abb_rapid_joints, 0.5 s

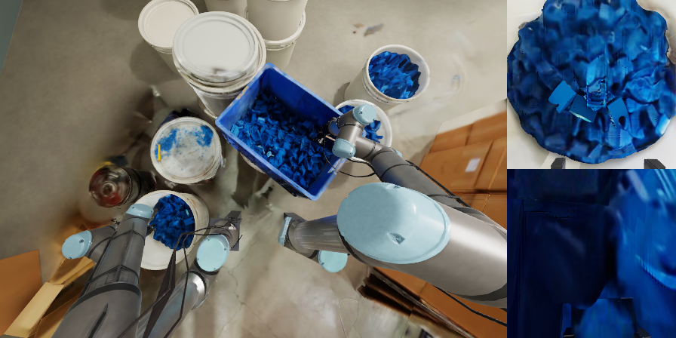R joints 67 -70 117 -138 -79 -84, 547 -264 526, 9 17 -98, -87 49 1, 44. L joints 154 -83 136 -142 -90 95, 52 639 522, 0 0 -100, 51 86 0, 60. Camera 248 74 1308, 13 1 -99, 2 -100 -1
T_ROB_R: MoveAbsJ [66.9,-69.9,117.2,-138.3,-78.8,-84.0], vmax, fine, tool0;
T_ROB_R: g_MoveTo 44.0;
T_ROB_L: MoveAbsJ [154.1,-82.9,135.5,-142.4,-89.9,94.5], vmax, fine, tool0;
T_ROB_L: g_MoveTo 60.3;

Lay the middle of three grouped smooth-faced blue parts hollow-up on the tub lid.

T_ROB_R: MoveAbsJ [65.6,-78.2,113.2,-125.8,-78.7,-85.3], vmax, fine, tool0;
T_ROB_R: g_MoveTo 33.4;
T_ROB_L: MoveAbsJ [156.3,-91.2,128.5,-118.0,-96.6,107.5], vmax, fine, tool0;
T_ROB_L: g_MoveTo 85.6;
